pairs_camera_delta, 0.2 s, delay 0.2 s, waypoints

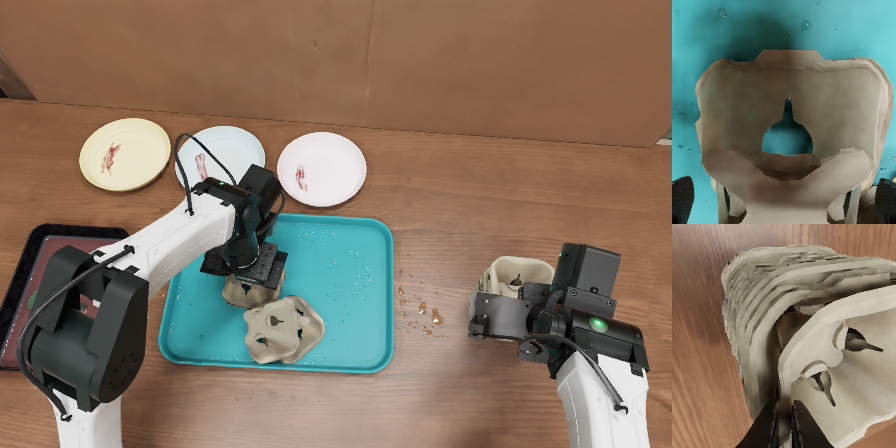R 289 138 716, 16 9 98, 11 -99 7, 8. L -155 93 859, -4 49 87, 97 23 -8, 86. Camera 847, 2 -47 -88

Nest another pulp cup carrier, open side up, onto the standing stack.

R: position x=+0 y=-3 z=-6 rotation rx=+1.3 ry=-0.2 rz=-0.4 grip=-8 | L: position x=+2 y=-2 z=+1 rotation rx=+0.3 ry=+1.1 rz=-0.8 grip=-4
